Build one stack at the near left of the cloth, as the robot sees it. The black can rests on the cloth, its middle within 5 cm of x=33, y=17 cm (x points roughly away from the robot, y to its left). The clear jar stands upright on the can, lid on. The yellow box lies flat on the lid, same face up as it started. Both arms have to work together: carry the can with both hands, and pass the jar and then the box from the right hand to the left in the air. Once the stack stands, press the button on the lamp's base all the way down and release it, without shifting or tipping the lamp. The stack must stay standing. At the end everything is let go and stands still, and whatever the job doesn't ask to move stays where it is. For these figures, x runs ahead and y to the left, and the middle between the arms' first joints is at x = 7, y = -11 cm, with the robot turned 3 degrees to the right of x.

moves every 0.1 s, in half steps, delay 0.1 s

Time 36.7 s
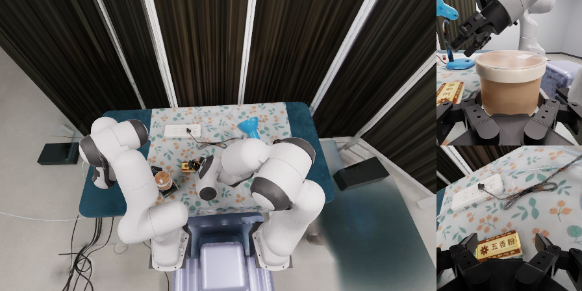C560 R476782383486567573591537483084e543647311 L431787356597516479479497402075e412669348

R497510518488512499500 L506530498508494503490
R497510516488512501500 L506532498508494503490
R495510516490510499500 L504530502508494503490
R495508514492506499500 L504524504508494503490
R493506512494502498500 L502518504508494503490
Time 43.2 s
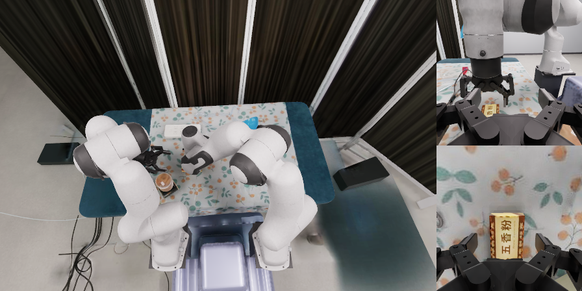C560 R467800388501600500502500400084e531659332 L437765377598517492492499400085e419656334

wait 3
R500518500
R500536498500498500500
R500550498
R500556498
R500544500
R500526502
R500512506502496498460
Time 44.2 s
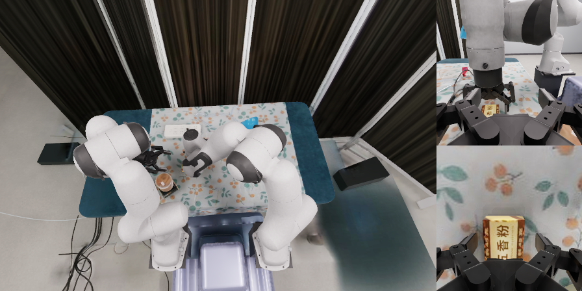C560 R467807387500600499502499400084e529662334 L437765377598517492492499400085e419656334

R499502508502496498460
R499500508502498498460
R500500506502498498460
R502502504502498498466
R504504502502498498475
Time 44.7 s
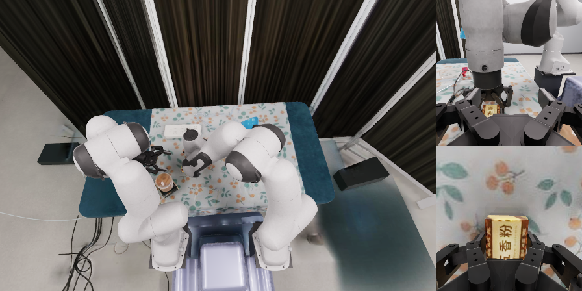C560 R466807388500600499503499400047e528663335 L437765377598517492492499400085e419656334

R504506500500498498482
R504506500500500498482
R504506500500500498482
R504506500
R504506500
R504506500
R504506500
R504484500
R504464500
R503434492
R501406484500504498490
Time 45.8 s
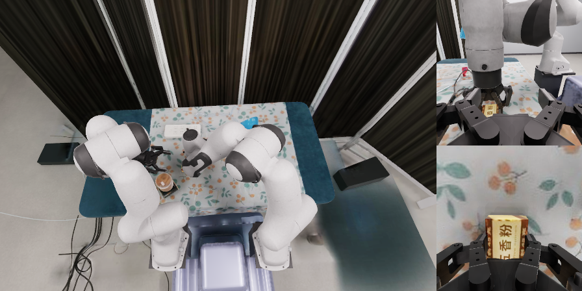C560 R467806388501600500504500400048e529661334 L437765377598517492492500400085e419656334

R500388478
R499376464500508500490
R498374448500512502490
R500382438498514502490
R503386430498514502490 L506500500
